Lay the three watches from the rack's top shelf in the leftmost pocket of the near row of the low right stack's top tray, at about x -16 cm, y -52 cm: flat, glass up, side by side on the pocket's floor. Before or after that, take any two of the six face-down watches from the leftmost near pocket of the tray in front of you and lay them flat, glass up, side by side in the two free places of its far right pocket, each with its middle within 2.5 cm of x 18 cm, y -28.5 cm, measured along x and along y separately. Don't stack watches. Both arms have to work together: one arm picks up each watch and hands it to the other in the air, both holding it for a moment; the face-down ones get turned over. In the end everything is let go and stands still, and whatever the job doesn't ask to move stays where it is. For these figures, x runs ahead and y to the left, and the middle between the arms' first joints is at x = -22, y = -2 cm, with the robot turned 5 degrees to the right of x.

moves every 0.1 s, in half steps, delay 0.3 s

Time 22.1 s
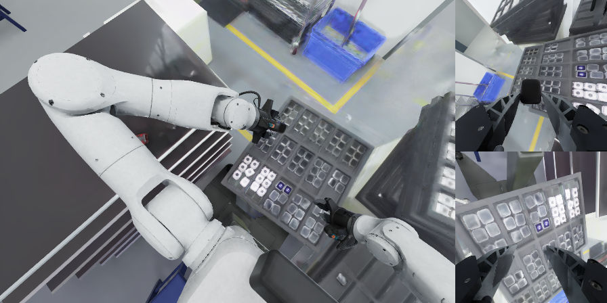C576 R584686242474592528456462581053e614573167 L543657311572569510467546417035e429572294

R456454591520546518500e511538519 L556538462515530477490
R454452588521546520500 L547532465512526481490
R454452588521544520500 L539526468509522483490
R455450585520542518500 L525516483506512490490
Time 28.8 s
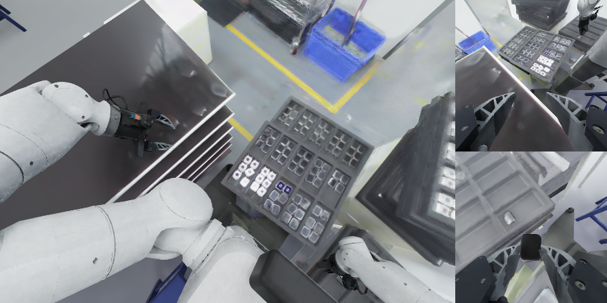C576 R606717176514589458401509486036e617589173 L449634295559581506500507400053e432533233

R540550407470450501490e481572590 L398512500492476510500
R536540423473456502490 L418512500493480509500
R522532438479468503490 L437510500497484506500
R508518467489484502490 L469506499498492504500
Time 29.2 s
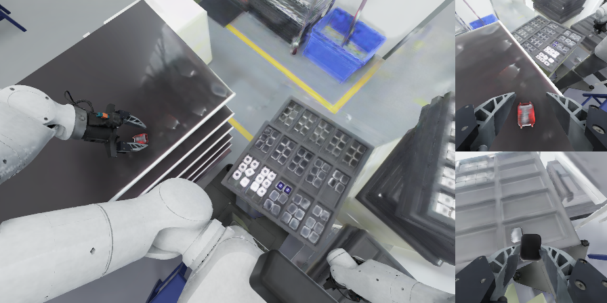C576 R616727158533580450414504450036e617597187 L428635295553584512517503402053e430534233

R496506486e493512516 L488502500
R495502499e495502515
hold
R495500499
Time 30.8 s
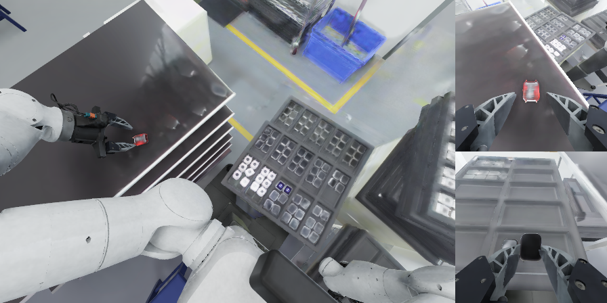C576 R621736148542575449425497434036e612611196 L419641296548587514526502403053e427536237

R501522497 L504516500
R499512498 L503508498
R500504500
hold
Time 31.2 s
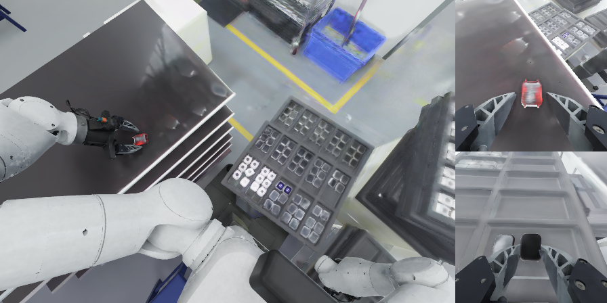C576 R620743147542575448425497434036e610618198 L421647297548587514527501404053e425538239

hold
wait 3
R501500502500500500514 L500500500500500500460
R501500502500500500508 L500500500500500500460
R501500502500500500506 L500500500500500500460
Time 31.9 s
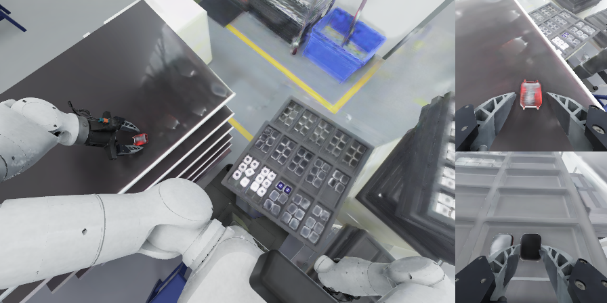C576 R620744147542575448424497435036e609619198 L421647296548587514527501404053e425538239

L500500500500500500466
L500500500500500500466
L500500500500500500466
R500490500 L500490500
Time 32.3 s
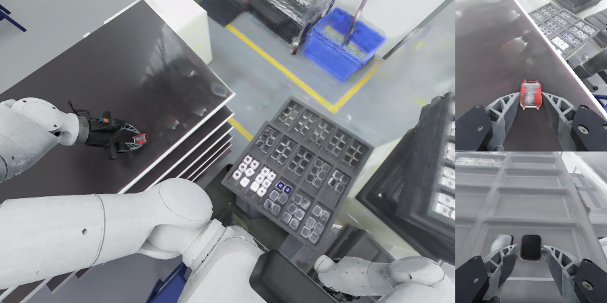C576 R620744147541575448424497435043e609619198 L421647296548587514527501404035e425538239

R500480500 L500478500
R498452504502500503500 L509454499497498499490
R496430509503502505500 L520438498495498499490
R486424536510506513500 L554440493484496496490
R476426558516508519500 L585450487473494493490
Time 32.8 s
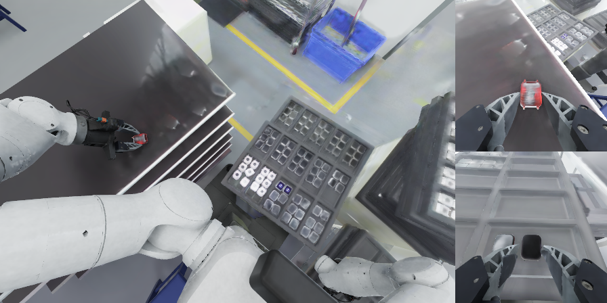C576 R620739148541576449425496434043e611613198 L422643296549586514528500404035e428536238

R471428580521510524518 L612466478464494491490
R463434591526512529518 L623478476462492490490
R465432598527514530510 L630488472460492491490
R464430596527514530500e481388488 L629492470460494491490
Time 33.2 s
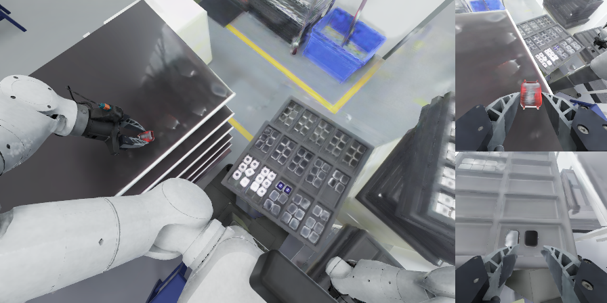C576 R615727156530583453423492437047e613596199 L434633294552585504532484406035e435531238

R466428597528514528500e477396481 L630500468458494492490
R465426595528514528500 L628506466458494492490
R466426597530516527500 L628512461458494492490
R465426595530516527500 L626516462456494493490
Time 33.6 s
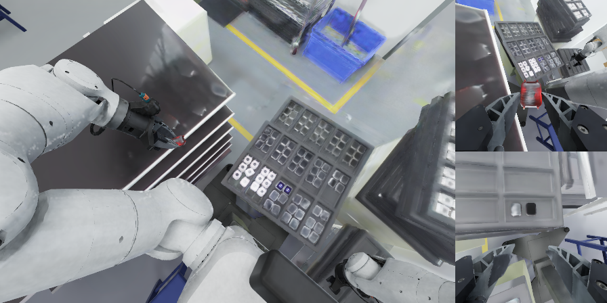C576 R606714174504595468420484443060e611574196 L460631289559579484537456418035e445527244

R463424594531518528500 L625522461456494493490e494516569
R463422594531518528500 L623526460456494493490e489526579
R463420594531518526500e477456453 L623526457458494492490
R463420594531518526500e479464457 L620530459457494495490
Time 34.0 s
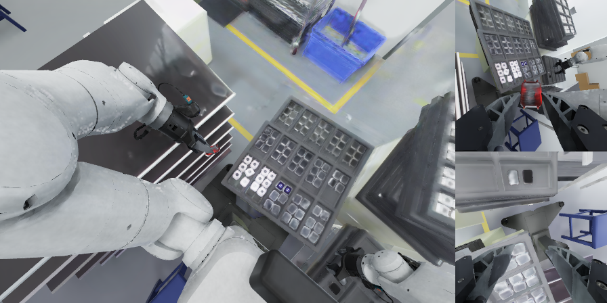C576 R597699193481597488418477448060e607558188 L486633282565568466539432438035e449527255

R462420590530516527500 L619530458455492494490
R462420590532516527500 L617530459455490494490
R462418592532516527500 L615530460457490495490e506584604
R461416591532518527500 L615530460457490495490e508596600
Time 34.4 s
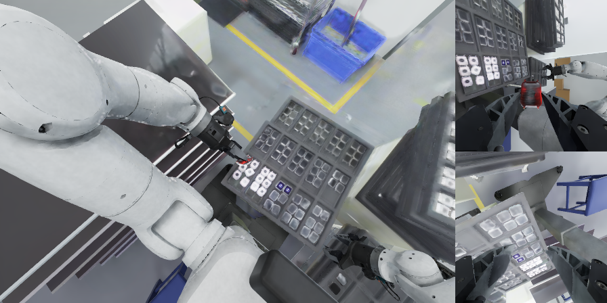C576 R588683211461591512417471453060e603550178 L511639275571552453539415465035e449535273

R461416591532516527500 L615524462456488493490
R458416590532516530500e503508470 L612524462455486494490
R458418590532516530500e507514477 L607522465457486495490
R458420585531514528500 L601518466462486495490e544604555
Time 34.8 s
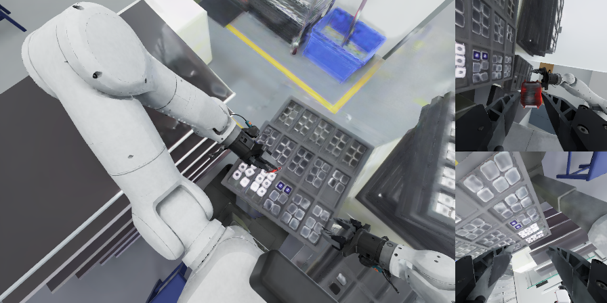C576 R580667230447577537418464456060e602549168 L535645268577534447538408496035e452551294

R463432571526512524500 L577514473471490494490e527588538
R469446558520510518500 L559506481476490495490
R480470533512506512500 L535504493487494498490
R489486513506502506500 L516500495495498499490
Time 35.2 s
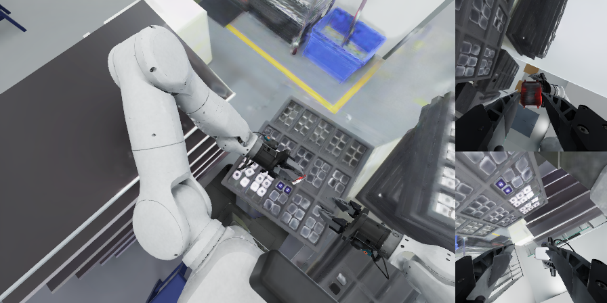C576 R572649249439552559421457456060e604553163 L557649262584515448533410528035e461571307

R496496505 L507500500
L504500502
hold
hold
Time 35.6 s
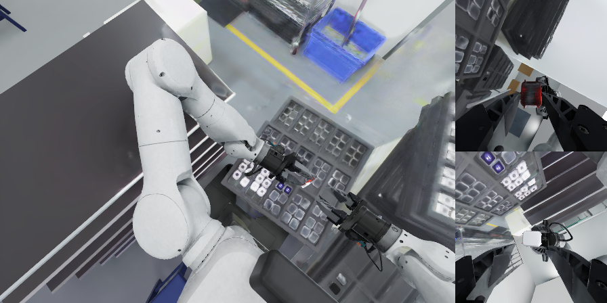C576 R569645254438546563422456456060e605555161 L562650260586512450532412534035e462578309

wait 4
R492506507
R486510515
R473518525
R466524532
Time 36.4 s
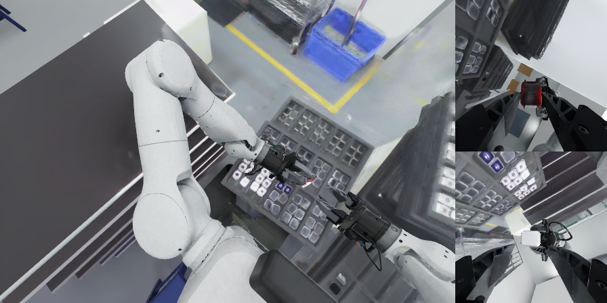C576 R569645254438546564422455456060e605555162 L562650261586511450532412535035e461579309

R469522526
R473518518
R486512511
R493508504
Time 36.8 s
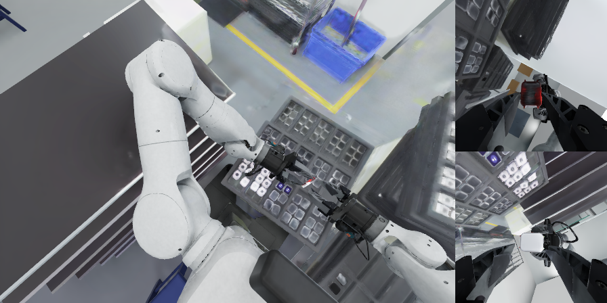C576 R564648260438545564422456456060e608558167 L562650261586511450532412535035e461579309

R499504503500500500460
R501502502500500500460
R500500500500500500460
R499500498500498500460
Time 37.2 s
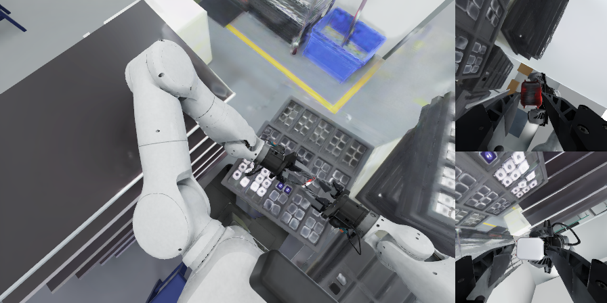C576 R561650262438545564422455456047e609559171 L562650261586511450532412535035e461579309

R499500498500498500460
R497500499500500500460
hold
hold
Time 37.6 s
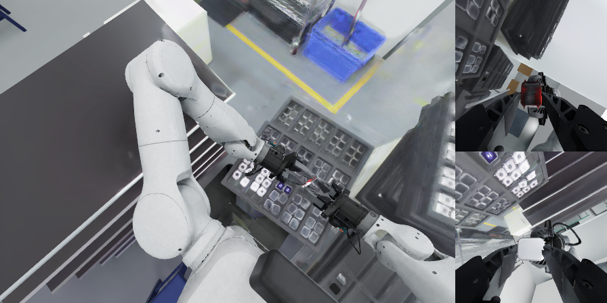C576 R562650262438545564422455456043e609559171 L562650261586511450532412535035e461579309

hold
hold
L500500500500500500517
L500500500500500500517
